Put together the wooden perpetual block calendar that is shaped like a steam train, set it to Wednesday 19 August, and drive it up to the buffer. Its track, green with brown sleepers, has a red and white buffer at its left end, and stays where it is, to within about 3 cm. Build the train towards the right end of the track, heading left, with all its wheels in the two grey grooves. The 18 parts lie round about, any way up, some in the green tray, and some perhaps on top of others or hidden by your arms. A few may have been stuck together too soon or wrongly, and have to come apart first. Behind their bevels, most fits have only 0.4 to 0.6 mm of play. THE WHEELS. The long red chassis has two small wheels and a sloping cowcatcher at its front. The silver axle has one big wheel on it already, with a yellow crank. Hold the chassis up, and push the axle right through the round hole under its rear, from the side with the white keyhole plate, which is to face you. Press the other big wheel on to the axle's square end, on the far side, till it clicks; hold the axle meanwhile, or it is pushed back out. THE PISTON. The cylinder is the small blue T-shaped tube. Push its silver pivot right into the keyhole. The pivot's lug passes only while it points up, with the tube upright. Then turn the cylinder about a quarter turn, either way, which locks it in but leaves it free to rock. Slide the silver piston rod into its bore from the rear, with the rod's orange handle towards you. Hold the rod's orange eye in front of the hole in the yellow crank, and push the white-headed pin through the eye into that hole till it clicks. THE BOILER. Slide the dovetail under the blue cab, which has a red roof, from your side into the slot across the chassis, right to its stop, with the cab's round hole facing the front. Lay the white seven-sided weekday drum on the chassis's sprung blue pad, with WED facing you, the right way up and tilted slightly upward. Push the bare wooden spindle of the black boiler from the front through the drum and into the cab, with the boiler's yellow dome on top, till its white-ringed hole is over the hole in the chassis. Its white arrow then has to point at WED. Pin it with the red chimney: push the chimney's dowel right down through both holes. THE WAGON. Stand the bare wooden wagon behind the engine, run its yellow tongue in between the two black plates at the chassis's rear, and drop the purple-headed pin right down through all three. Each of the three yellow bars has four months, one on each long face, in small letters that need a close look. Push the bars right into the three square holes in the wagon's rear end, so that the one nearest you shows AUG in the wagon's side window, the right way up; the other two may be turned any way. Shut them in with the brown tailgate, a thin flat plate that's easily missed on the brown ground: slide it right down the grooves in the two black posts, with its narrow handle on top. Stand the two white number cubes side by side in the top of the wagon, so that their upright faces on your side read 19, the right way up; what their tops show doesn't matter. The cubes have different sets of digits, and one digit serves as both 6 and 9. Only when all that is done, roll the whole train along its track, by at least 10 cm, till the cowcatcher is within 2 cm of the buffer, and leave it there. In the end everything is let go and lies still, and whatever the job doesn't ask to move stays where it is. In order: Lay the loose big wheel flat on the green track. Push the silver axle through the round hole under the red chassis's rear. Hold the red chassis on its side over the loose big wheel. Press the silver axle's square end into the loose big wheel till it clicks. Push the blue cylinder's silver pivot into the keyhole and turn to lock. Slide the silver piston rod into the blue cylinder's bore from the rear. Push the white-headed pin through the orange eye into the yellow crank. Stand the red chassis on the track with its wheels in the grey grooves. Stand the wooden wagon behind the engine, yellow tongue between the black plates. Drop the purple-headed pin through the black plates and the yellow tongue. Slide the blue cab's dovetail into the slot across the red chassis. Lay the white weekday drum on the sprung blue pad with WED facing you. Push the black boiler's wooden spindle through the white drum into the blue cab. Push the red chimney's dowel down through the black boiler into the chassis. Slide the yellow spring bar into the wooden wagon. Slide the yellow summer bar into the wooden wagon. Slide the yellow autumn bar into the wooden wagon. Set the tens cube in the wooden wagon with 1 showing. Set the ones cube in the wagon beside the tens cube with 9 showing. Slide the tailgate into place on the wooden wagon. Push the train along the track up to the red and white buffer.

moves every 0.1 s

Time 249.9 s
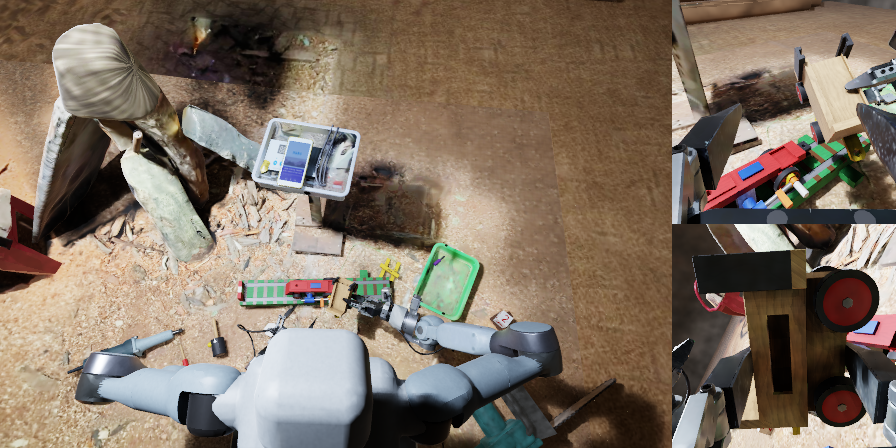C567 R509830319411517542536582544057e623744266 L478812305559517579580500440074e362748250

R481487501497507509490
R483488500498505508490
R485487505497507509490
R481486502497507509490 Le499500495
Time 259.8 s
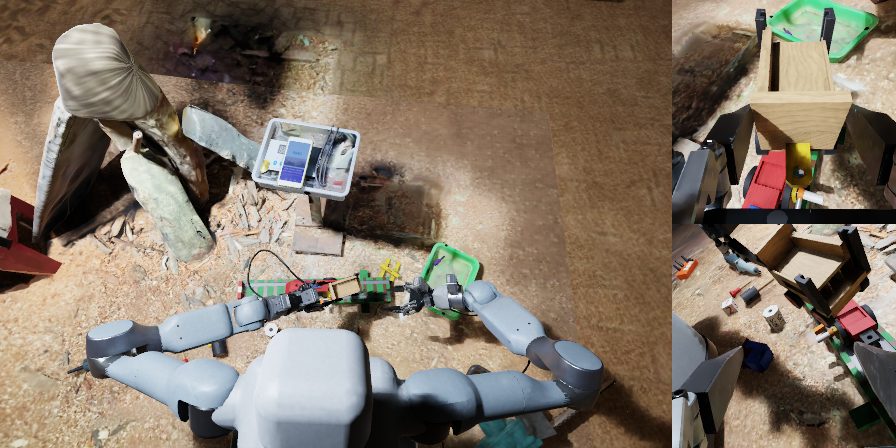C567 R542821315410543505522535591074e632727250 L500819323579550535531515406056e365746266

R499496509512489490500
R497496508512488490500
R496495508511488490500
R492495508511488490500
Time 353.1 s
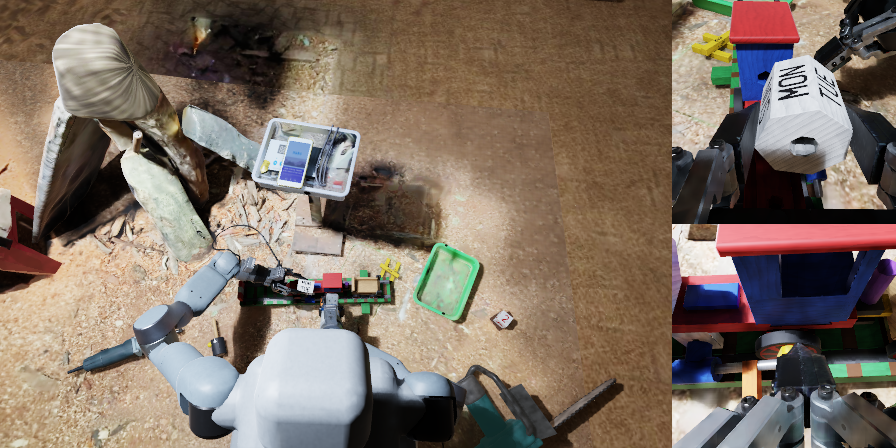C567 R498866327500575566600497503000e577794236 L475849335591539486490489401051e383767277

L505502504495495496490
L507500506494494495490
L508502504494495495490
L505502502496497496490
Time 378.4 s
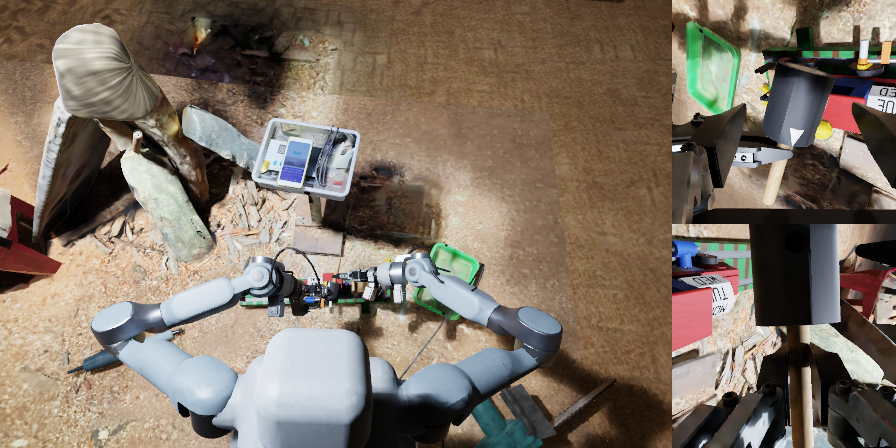C567 R499818334411544509455413479014e622741271 L493810314555584505416554506068e369745277

L495506499485489493500
L495506500485489494500
R499499501 L495507501485489494500
L496507501485489493500
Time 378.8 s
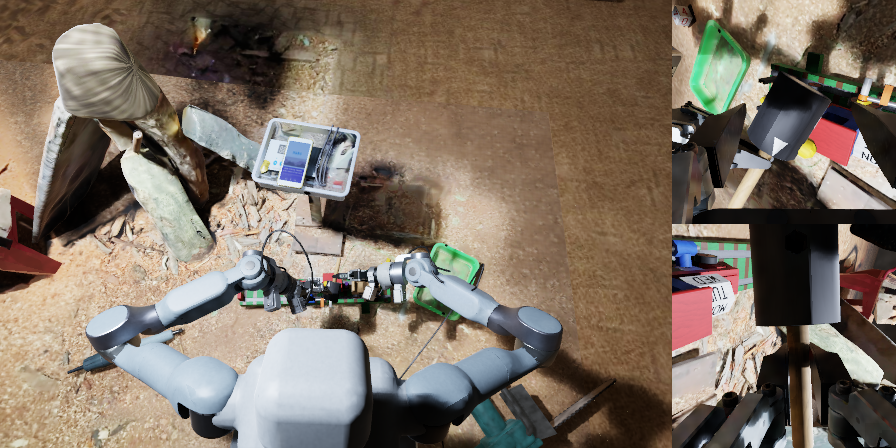C567 R499818334411544509455413478014e622740272 L492811313563578495423561481068e367744274

Re499494506 L495507500485489493500
Re499493506 L494507499485489494500
L495507499485489494500
L495507500485489493500
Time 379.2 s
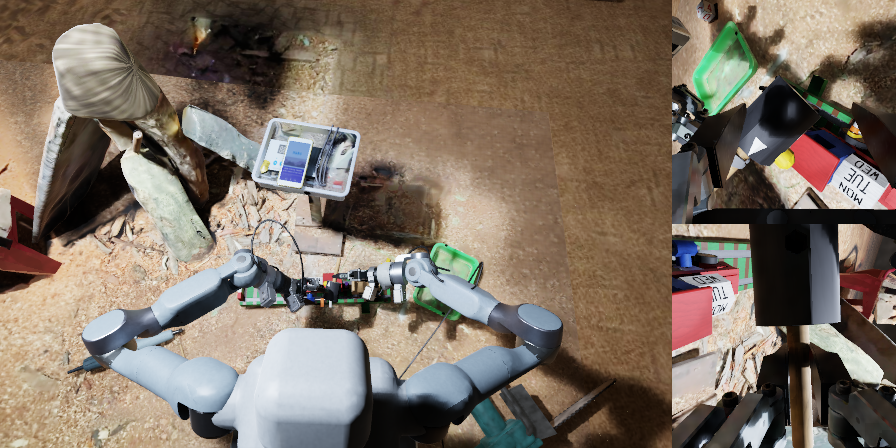C567 R499818334411544509455413479014e622739273 L492812313571569489434561457068e366744271

L495507500485489493500
L494508500485489494500
L495508499485489494500
L495508498485489494500
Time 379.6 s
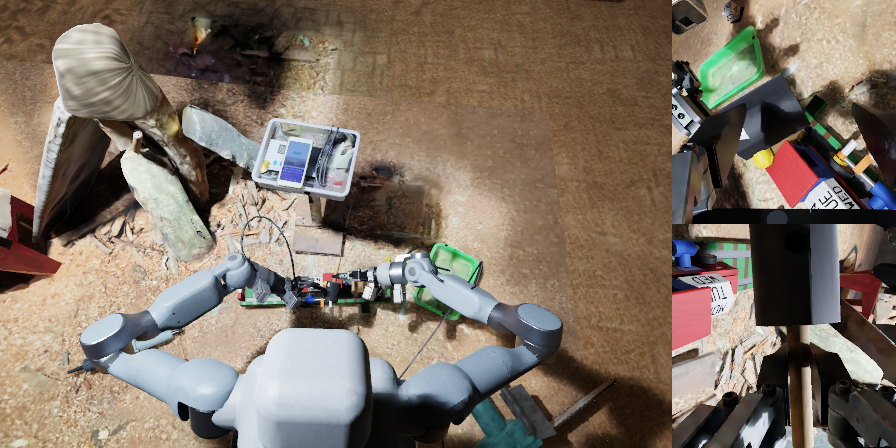C567 R499817334411544509455413478014e622738273 L490813313580559487448555435068e365744268

Re499494505 L495508497484490493500
Re499493506 L495508497484490493500
L494510498485489494500e500507489
L495509497485489494500e500507489
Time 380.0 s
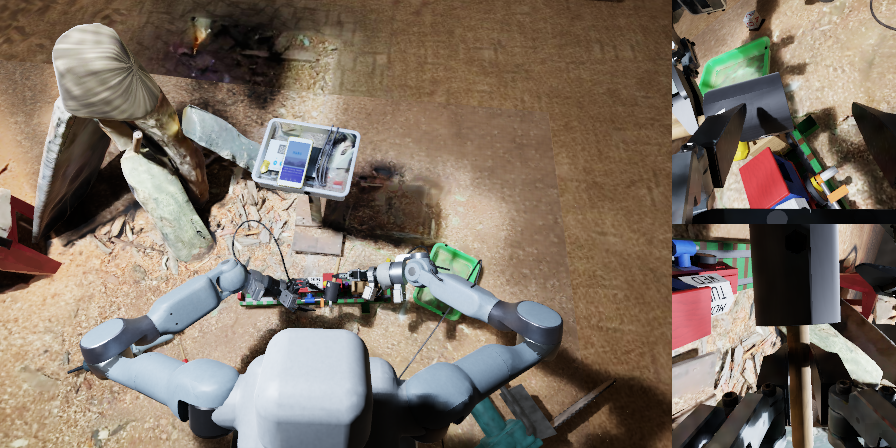C567 R499817334411544509455413478014e622737275 L489815312587547487464543417068e364746265

L495508497485490494500
L495507498485490494500
L495508498484489493500
L495509497484489493500
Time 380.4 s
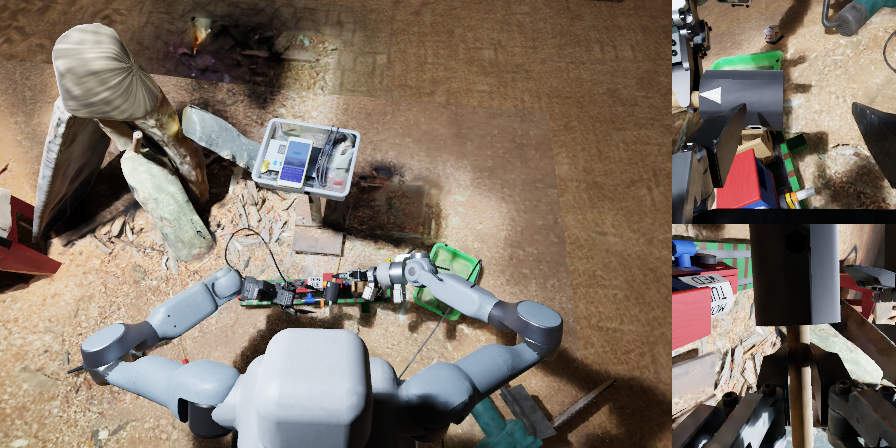C567 R499817334411544509455413478014e622737275 L488816313593535491481527406068e364747262

L494510496485490494500
L495509496485490494500
Re499495505 L495509496484490494500
R499501495505502506490e501500497 L495510496484490494500
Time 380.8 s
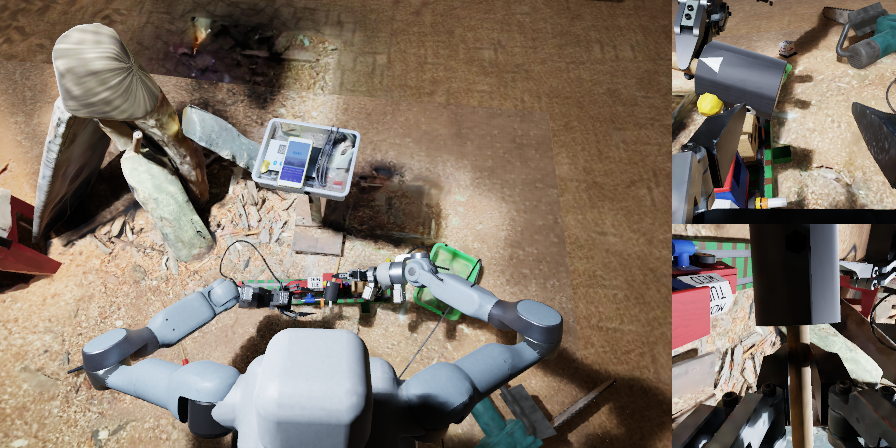C567 R499817335410542510457413477014e622737275 L486817313597525498497506400068e364749259

R497503489510503511490 L496509495485490494500e502509487
R499510480510504512490 L497509495485490493500e502510486
R498511480510505512490 L497507496484490493500
R498509482510505512490 L496508496484490494500
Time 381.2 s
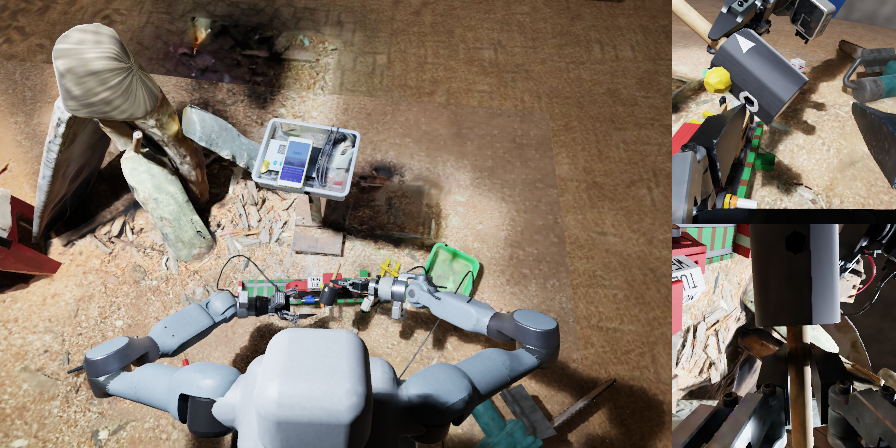C567 R497817329405522522471412463014e622742270 L485819313598516508511484402068e364751255

R498510482510504512490 L496508495485490494500
R497509483509504512490 L497509494486491494500
R498510485507503510490 L497508495487492495500
R499508488506502507490 L498507495490494496500
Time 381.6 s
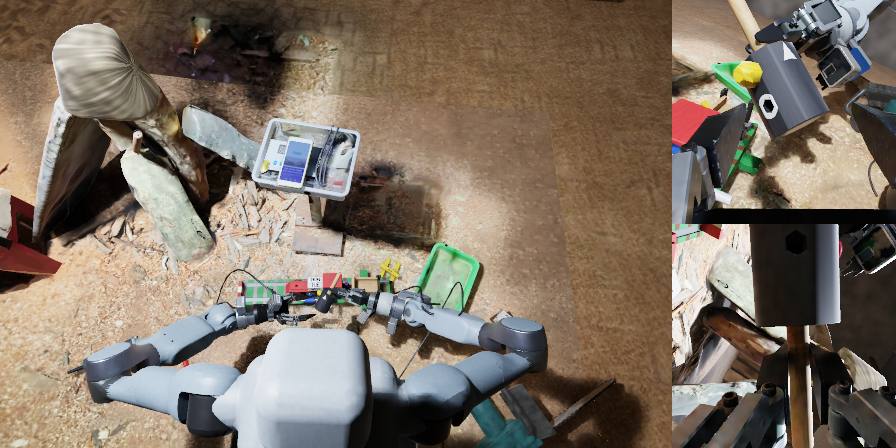C567 R496819324404505528482413454014e620750268 L483821312598510518520466408068e364752252

R500505495503502503490 L498507495488493495500e502507487
R501503499 L497507496486491493500e503508485
L497507495485490493500
L496507495485490493500
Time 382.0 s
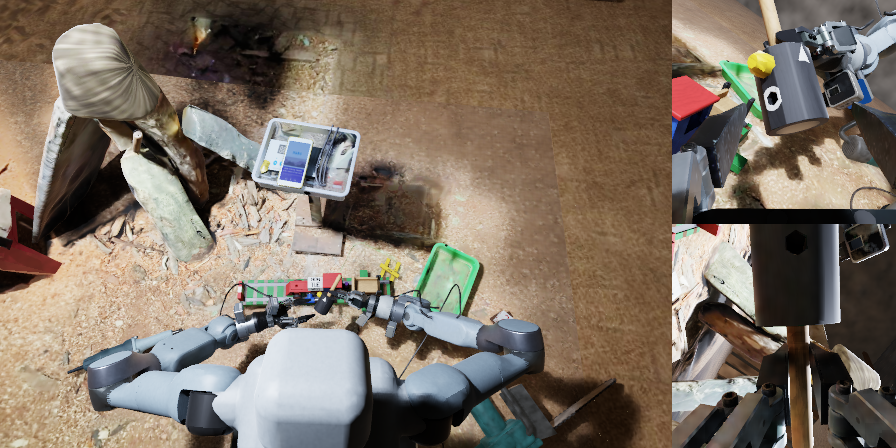C567 R496821323404501529484414451014e619752268 L481824311595505530528446421068e365755247

L497507495484490493500
L499507494484491493500
L501504494491495496500
L501503495497499499500
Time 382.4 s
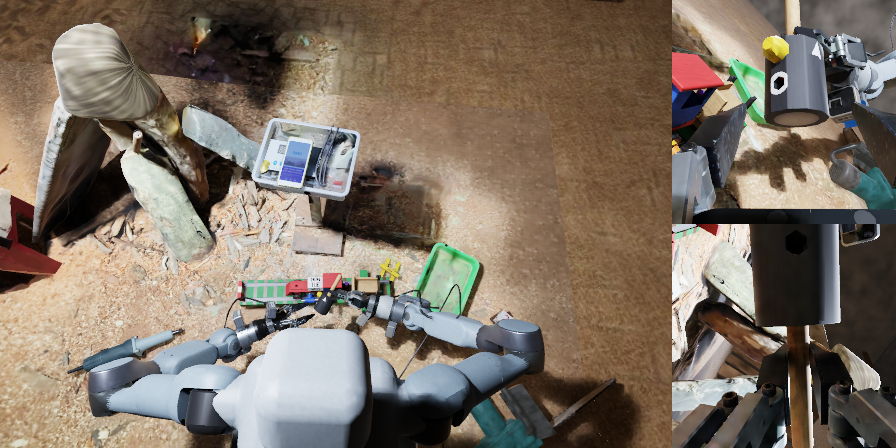C567 R496821323404501529484414451014e619752268 L480826310592504538531432434068e366756244

L500501498
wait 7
L510502504499500498500
L518502508499500497500
L519501510499500497500
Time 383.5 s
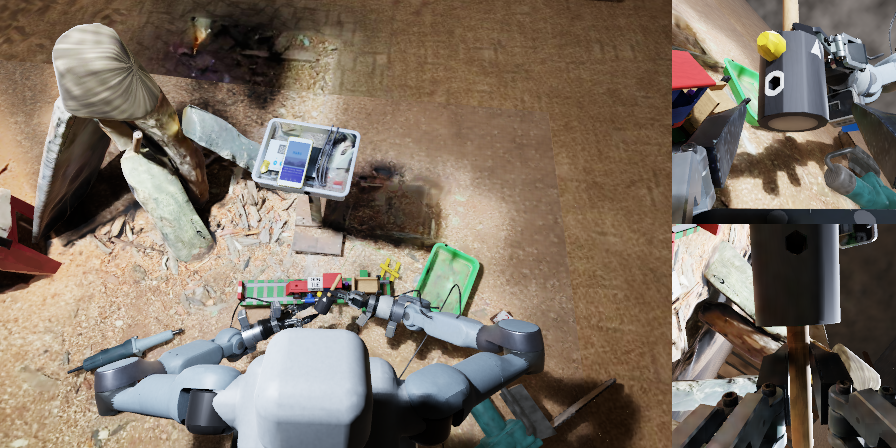C567 R496821323404501529484414451014e619752268 L485826311592502538528430435068e367759245

L513501510
L511501508
L510501506
L508501504
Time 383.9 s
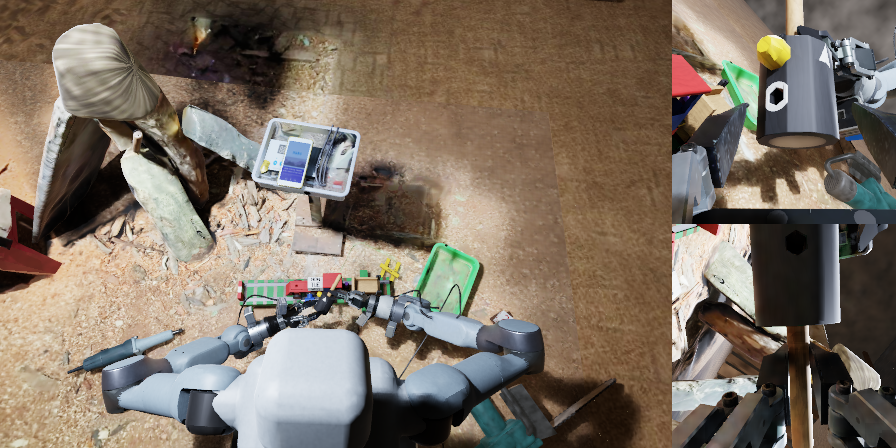C567 R496821323404501529484414451014e619752268 L489827313592502538528429435068e370762246

L507501504
L507500505
L507500505
L506500504
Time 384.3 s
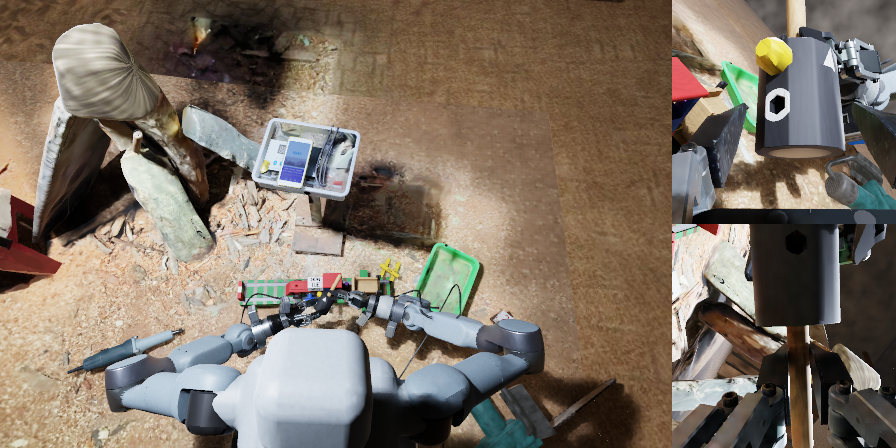C567 R496821323404501529484414451014e619752268 L492827315592502538528429435068e371764247

L504500502
L501500502
L500500502501500500460
L500500502501500500460
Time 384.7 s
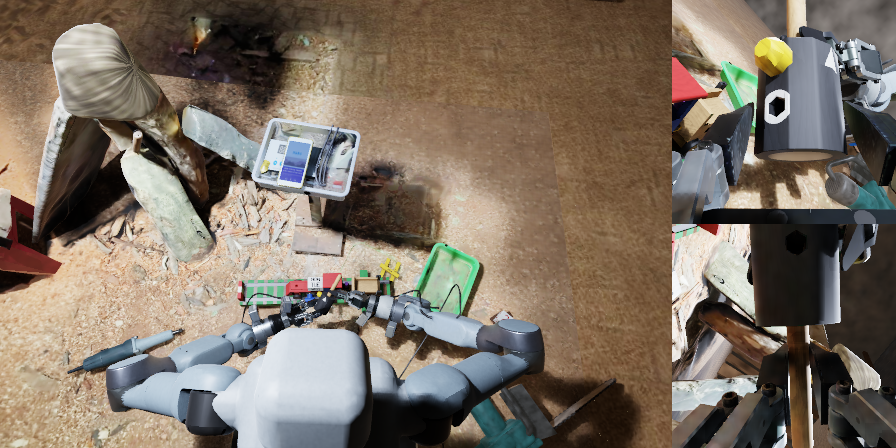C567 R496821323404501529484414451014e619752268 L492827315592502538528429435054e371764247

L501500501500500500460
L501500501500500500460
L501500501500500500460
L501500501501500500460
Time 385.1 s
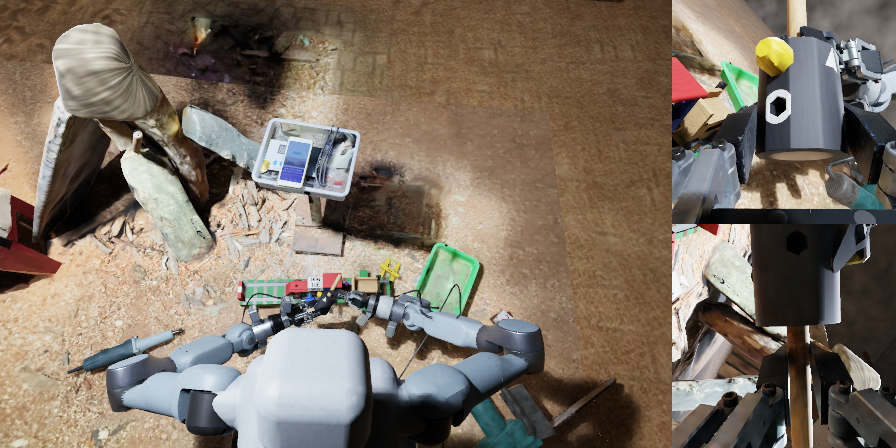C567 R496821323404501530484414451014e619752268 L492827315592502538528429435050e371764247

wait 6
R499499500500500500514
R499500499500500500514
R499500499500500500512
hold
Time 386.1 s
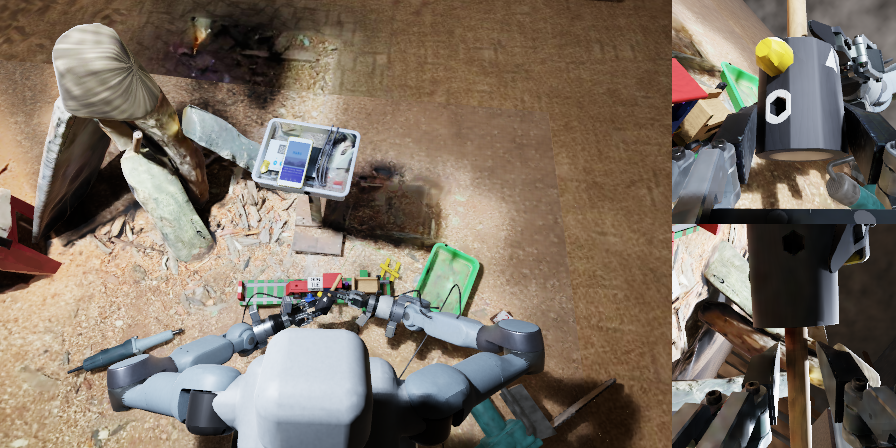C567 R496820323404501530484414451026e619752268 L493827315592502538528430435050e371764247

hold
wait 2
R507500498
R513500496
R512501497
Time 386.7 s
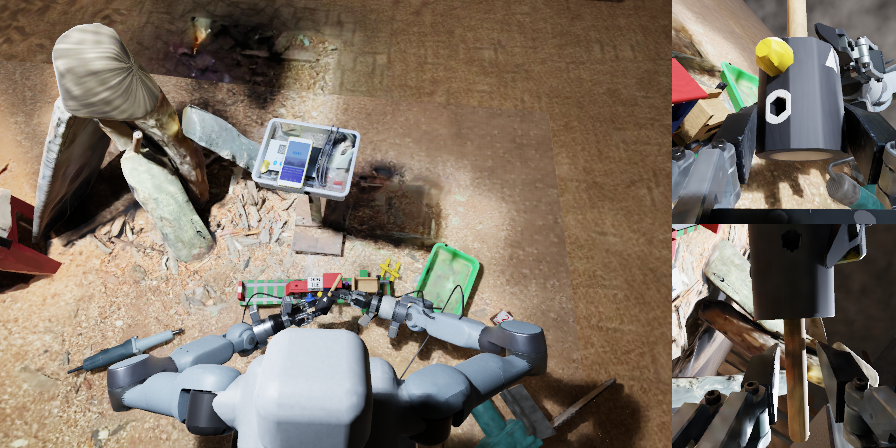C567 R499820322405501530484414451026e620751267 L493827315592502538528430435050e371764247

R509502496
R508501496
R510502496
R509502496
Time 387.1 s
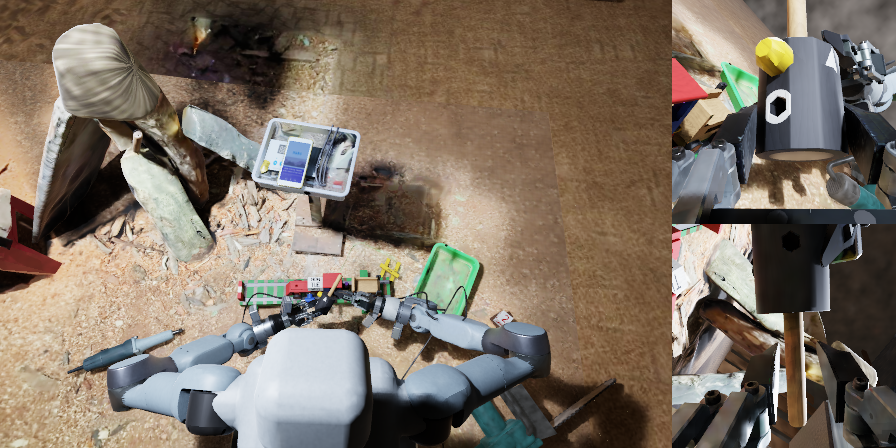C567 R502820321405501530484414451026e621750265 L493827315592502538528430435050e371764247

R508502496
R508502497
R508502497
R505502497
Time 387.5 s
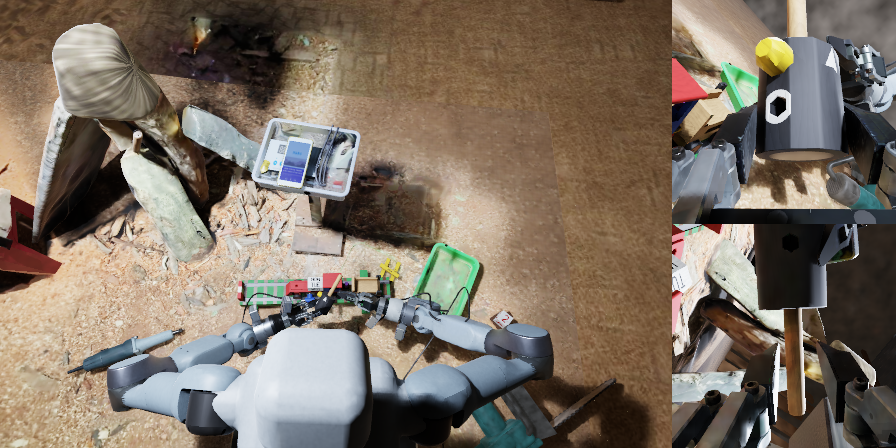C567 R504820321405501530484414451026e622749264 L493827315592502538528430435050e371764247

R503502498
R501502498
R501502498
R501501499
R501501499
R501501499
R501501499
R501501499
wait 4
R509501498499501500540 L485502503502501502490
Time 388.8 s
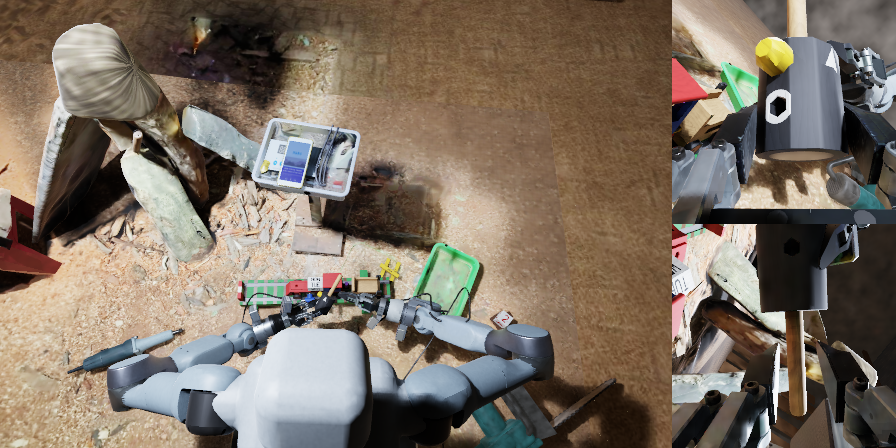C567 R505820320405501530484414451032e622748264 L492827315593502538528430434050e371764247

R518502497499502500540 L471504506504502504490
R524503496498503499533 L461507510505502506490
R516503497498502499514 L474504507503501504490
R516503499496505499505 L474505506504501505490
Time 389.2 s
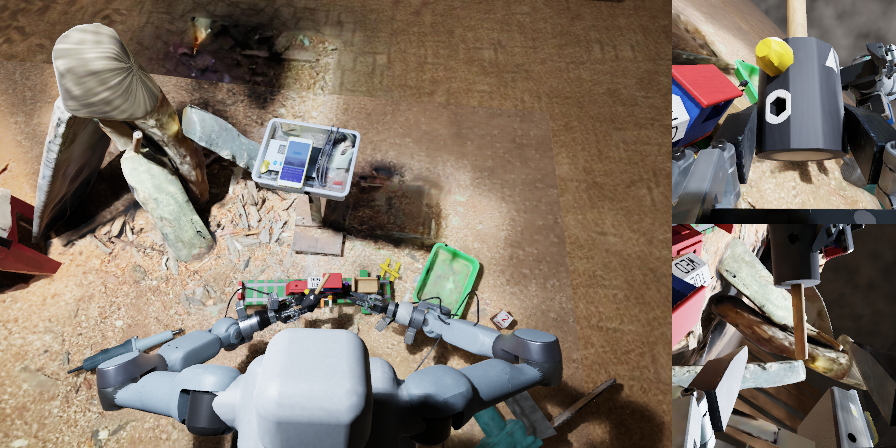C567 R513821319406503533481413454069e625745260 L481829317593505536530435430050e367759248

R518504500494508498500 L470505506505502505490
R523506499493510497500 L462508510506502507490
R515503499495507499500 L474506508505502505490
R513504499494506499500 L474506507505502506490e497495497
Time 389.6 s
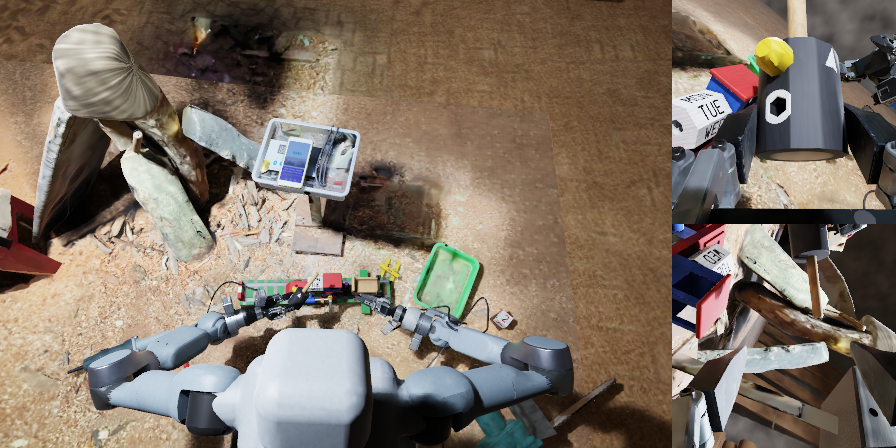C567 R520823319410509543474410464070e628741255 L469830320594510533532443424050e365755248

R515505501493508498500 L470507507507503507490e496494497
R518506500492509498500 L462510510508502509490
R511503498495506499500 L474508507505502506490
R511504499493507499500 L475507509506502507490
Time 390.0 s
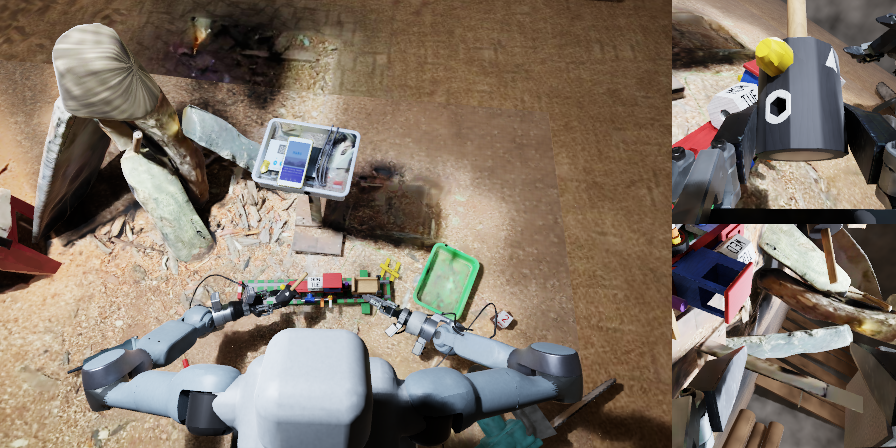C567 R527825320416515552469408476070e629737252 L458833323594516531534454418050e364752248

R515506502490510498500 L471510509509504510490
R514506500491508498500 L470509510509503509490
R512506500490509499500 L471510512510503510490
R514508502487512498500 L471514511512505513490
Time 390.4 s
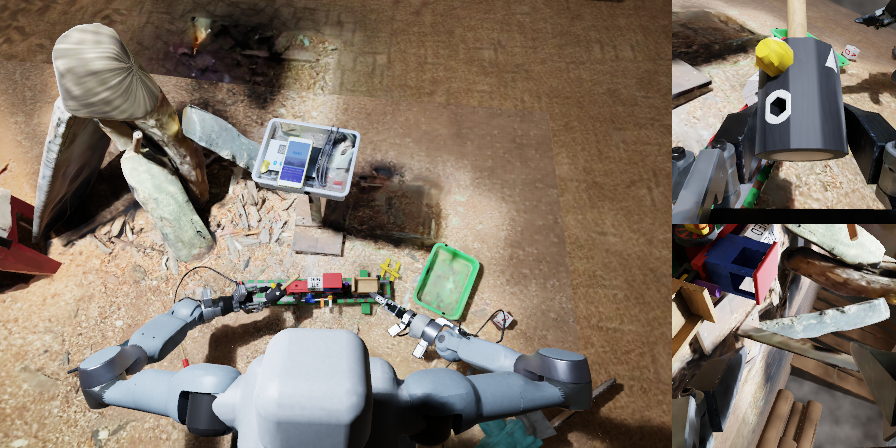C567 R534828322425526560464407495070e631733248 L448837326593525528534471411050e363750249

R512508501485512498500 L469514515513505514490e500500499
R509507502485511499500 L472513516513505514490e500501498
R506506504485511500500 L475514515513504514490
R505505506485511500500 L477514513513504514490
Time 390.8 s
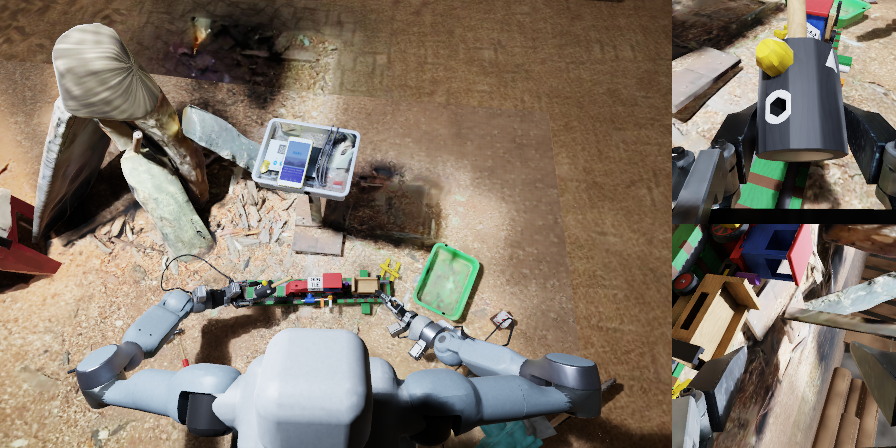C567 R539833322436542565464410523070e632728245 L438843331589538526530495405050e363750250

R502505506484510501500 L478513513513505513490
R501505506484509501500 L480512513513505513490
R500505507484508502500 L486513513513505514490
R499505508484508502500 L492512512514505513490e501504495
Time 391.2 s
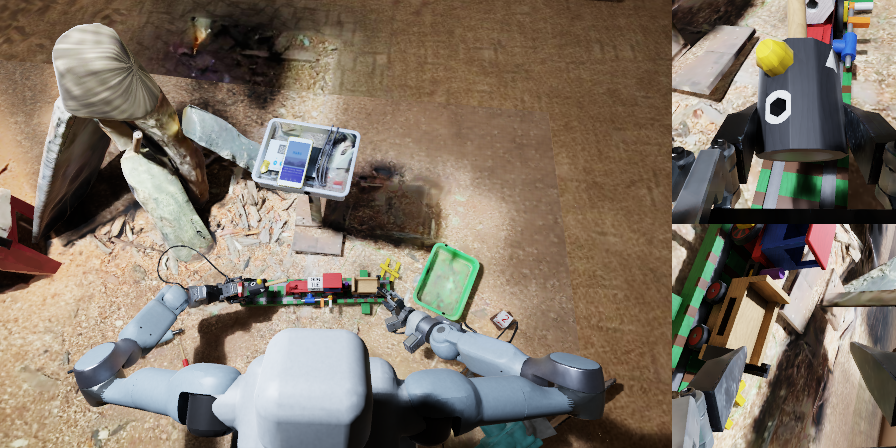C567 R540837324444557560470419550070e633727245 L431849335582550528521519404050e362749251

R498506509484507503500 L503510511514505512490e502506493
R496505509484507504500 L511512509513505512490
R497506509484506504500e498508504 L524511505512506512490
R497507510483505504500e498509505 L531510505512505512490
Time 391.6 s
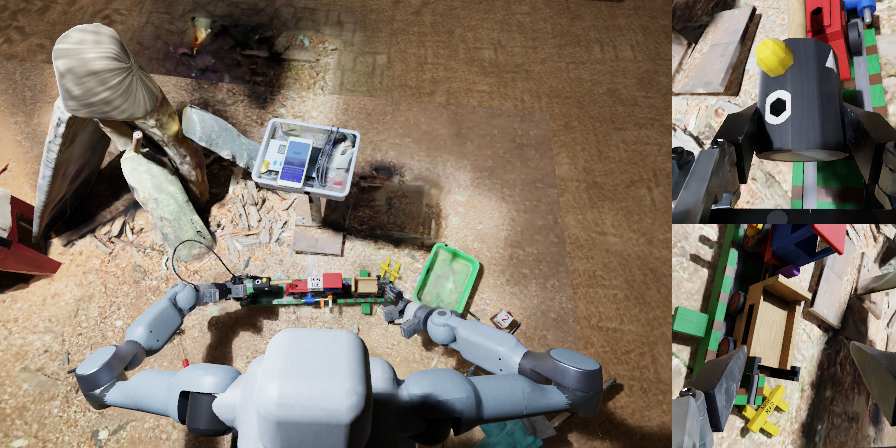C567 R540840325446567551479431569070e632728247 L434854338574559532509538408050e363750249

R497508510483505505500 L534507502509504508490
R496508510484504506500 L533505499507504506490
R496509511484503507500 L519503498504502503490
R495509512484503507500 L509499497
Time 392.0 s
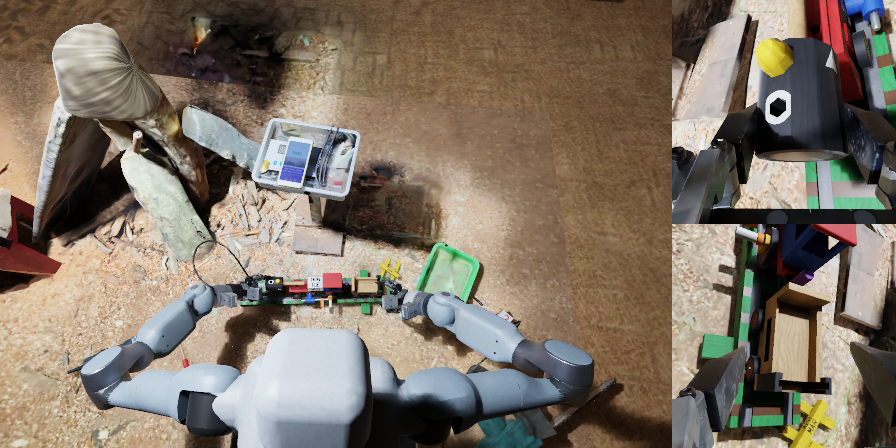C567 R538845328441573534491452587070e630733252 L445856338570562535501549413050e364753249

R492509513484503508500 L501501498
R489509513484502509500
R485510514485501510500
R482511515485500510500
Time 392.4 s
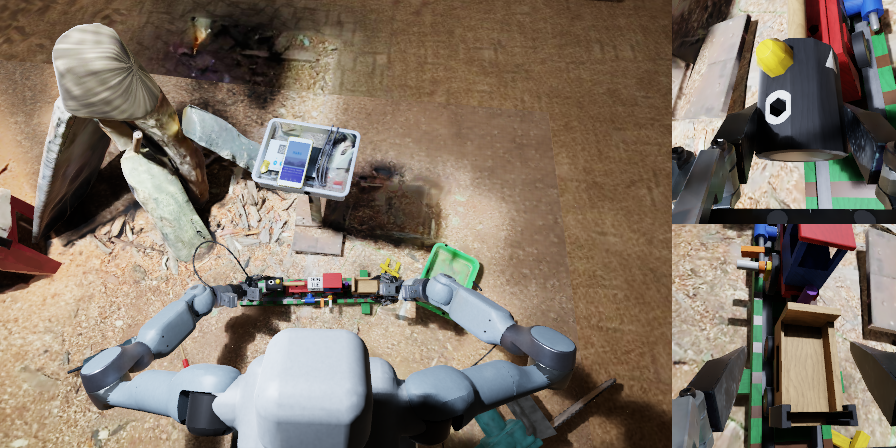C567 R531849331431570517498474597070e626741261 L445856338570562535501549413050e364753249

R476512514485500511500
R472511515486500512500
R472510513489499510500e475532521
R477509511493499508500e477527515
